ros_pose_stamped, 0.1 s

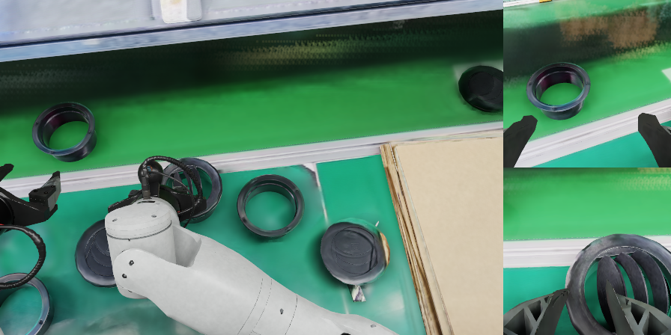R 447 104 97, 65 0 -76, -4 -100 -3, 35. L 462 296 186, 78 -22 -59, -29 -96 -3, 82. Camera 102 -4 841, 44 -6 -90, -14 -99 0
right_pose: {position: {x: 0.4469, y: 0.1037, z: 0.0973}, orientation: {x: -0.938, y: 0.022, z: -0.345, w: 0.007}}
right_gripper: {position: 0.0347}
left_pose: {position: {x: 0.4621, y: 0.2956, z: 0.1861}, orientation: {x: 0.881, y: -0.136, z: 0.451, w: 0.055}}
left_gripper: {position: 0.0822}

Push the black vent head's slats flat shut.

right_pose: {position: {x: 0.4491, y: 0.0992, z: 0.0981}, orientation: {x: -0.938, y: 0.023, z: -0.345, w: 0.007}}
right_gripper: {position: 0.0355}
